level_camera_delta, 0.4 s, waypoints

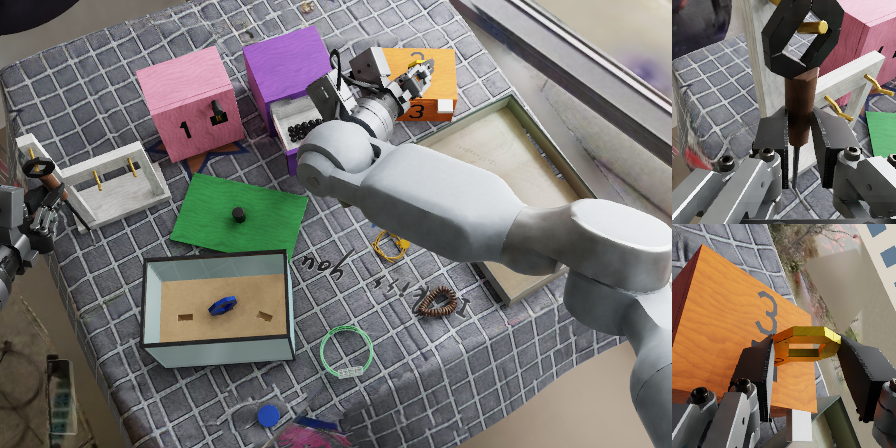R 131 881 654, 46 42 78, 69 -73 -1, 40. L -372 806 407, 13 47 87, 99 0 -15, 16. Camera 987, 0 92 40, 100 0 0

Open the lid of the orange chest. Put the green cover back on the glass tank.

R499502500500500501516 L500501499501500499516
